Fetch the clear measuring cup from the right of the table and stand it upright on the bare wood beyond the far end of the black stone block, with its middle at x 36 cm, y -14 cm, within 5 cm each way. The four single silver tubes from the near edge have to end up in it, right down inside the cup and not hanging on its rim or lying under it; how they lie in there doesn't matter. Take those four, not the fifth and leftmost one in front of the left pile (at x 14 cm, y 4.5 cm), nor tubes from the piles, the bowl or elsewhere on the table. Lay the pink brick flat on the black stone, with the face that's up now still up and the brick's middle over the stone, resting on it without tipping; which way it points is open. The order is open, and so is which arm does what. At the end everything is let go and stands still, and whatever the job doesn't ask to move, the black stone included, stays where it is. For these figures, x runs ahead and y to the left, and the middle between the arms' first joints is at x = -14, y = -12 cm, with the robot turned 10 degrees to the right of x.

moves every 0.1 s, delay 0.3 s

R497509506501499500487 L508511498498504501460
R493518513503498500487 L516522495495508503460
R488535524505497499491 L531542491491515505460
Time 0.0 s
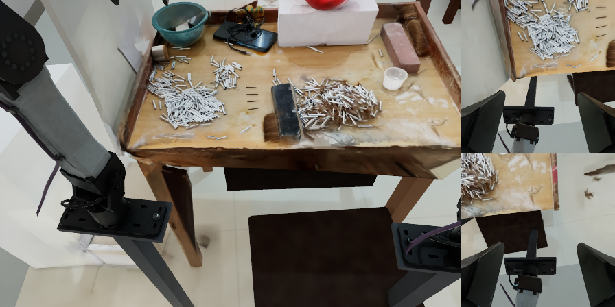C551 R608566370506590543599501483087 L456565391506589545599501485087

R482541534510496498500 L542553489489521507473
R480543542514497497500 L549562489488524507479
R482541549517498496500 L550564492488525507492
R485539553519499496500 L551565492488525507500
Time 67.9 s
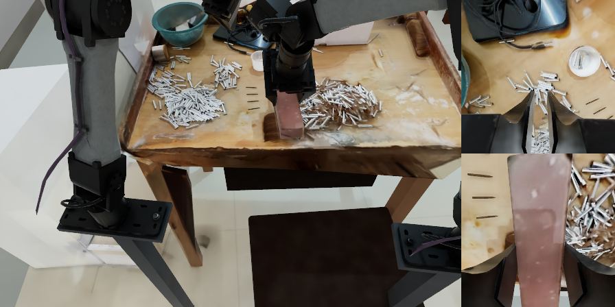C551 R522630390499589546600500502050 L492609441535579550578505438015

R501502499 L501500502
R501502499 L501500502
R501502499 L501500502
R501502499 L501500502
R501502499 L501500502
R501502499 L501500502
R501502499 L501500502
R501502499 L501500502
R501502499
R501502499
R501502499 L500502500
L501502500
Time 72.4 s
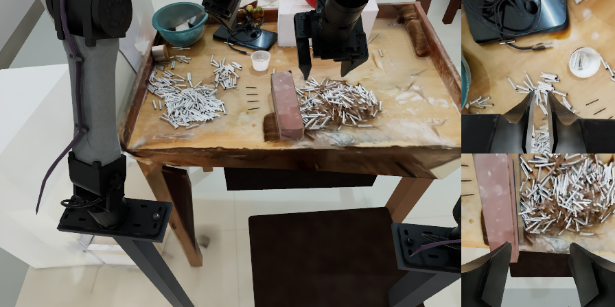C551 R539607386499589546600499503069 L492608441535579550578505438015

hold
hold
hold
hold
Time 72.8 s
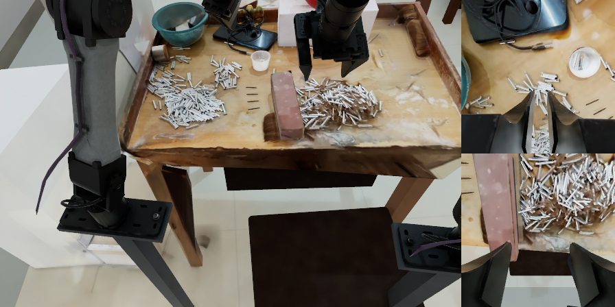C551 R539607386499589546600499503069 L492608441535579550578505438015

hold
hold
hold
hold
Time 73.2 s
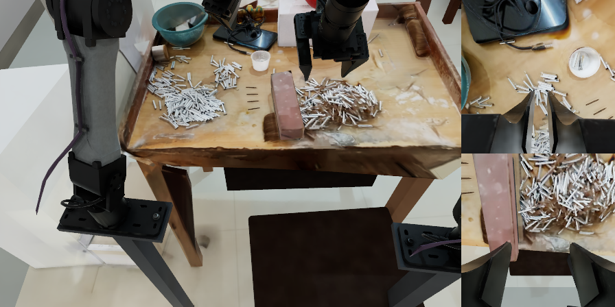C551 R539607386499589546600499503069 L492608441535579550578505438015

hold
hold
hold
hold
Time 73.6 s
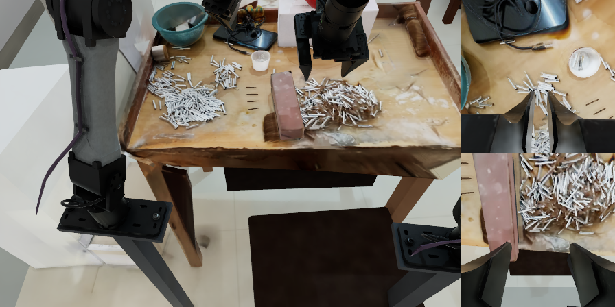C551 R539607386499589546600499503069 L492608441535579550578505438015

hold
hold
hold
hold
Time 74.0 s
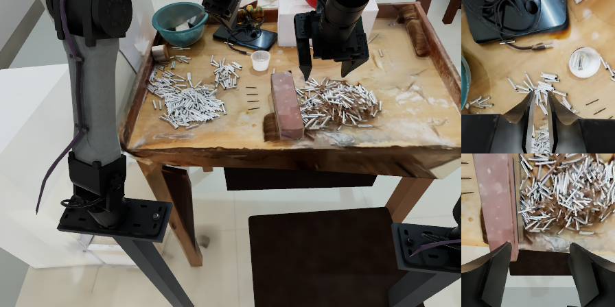C551 R539607386499589546600499503069 L492608441535579550578505438015

done
